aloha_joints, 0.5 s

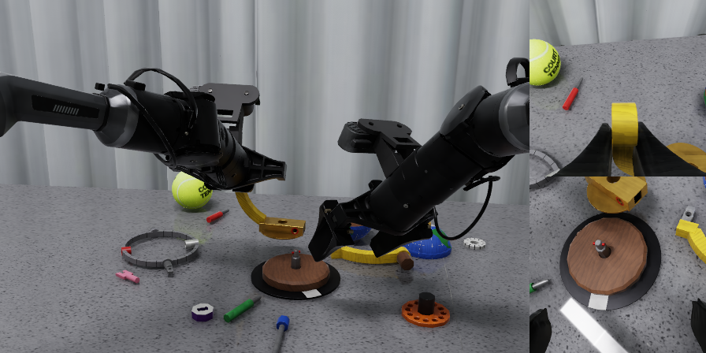R joints 18 96 -72 40 41 -43, 392 -95 70, 37 52 -77, 65 -74 -19, 96. L joints -38 110 -87 64 32 -78, 494 56 113, 86 -5 -51, -7 -100 -2, 12. Camera -311 -83 391, 94 12 -32, 13 -99 0
[-0.664, 1.926, -1.510, 1.112, 0.565, -1.354, 0.12, 0.306, 1.683, -1.248, 0.700, 0.719, -0.750, 0.96]

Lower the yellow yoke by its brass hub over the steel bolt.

[-0.671, 1.809, -1.368, 1.138, 0.392, -1.326, 0.00, 0.299, 1.695, -1.251, 0.717, 0.721, -0.756, 0.97]
